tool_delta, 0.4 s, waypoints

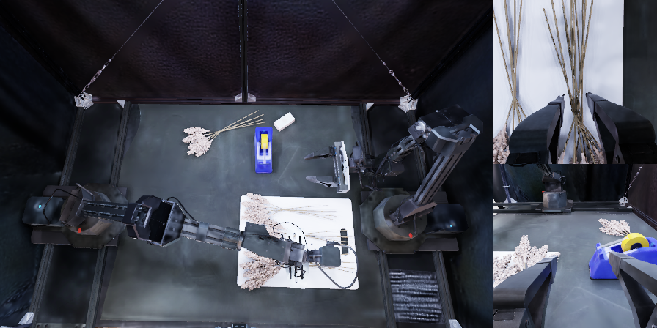R 183 849 300, -100 -2 0, 0 -3 100, 54. L 156 911 38, 38 92 -5, -3 -4 -100, 22. Camera 971, 0 94 34, 100 0 0

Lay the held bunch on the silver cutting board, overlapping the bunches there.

R499498497499498590501 L503508536499504500478
